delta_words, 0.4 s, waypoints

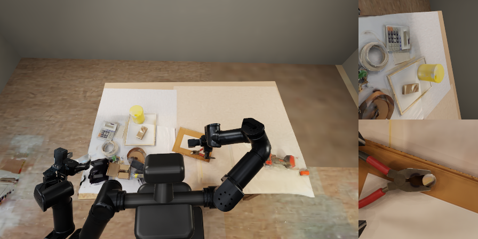R 195 1276 503, 0 100 0, -6 0 100, 91. L -494 1031 374, 28 60 75, 94 0 -35, 107. Camera 1308, 1 86 51, 100 -2 0

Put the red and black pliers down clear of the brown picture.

R right 3 up 4 away 6 ccw 2 close 17
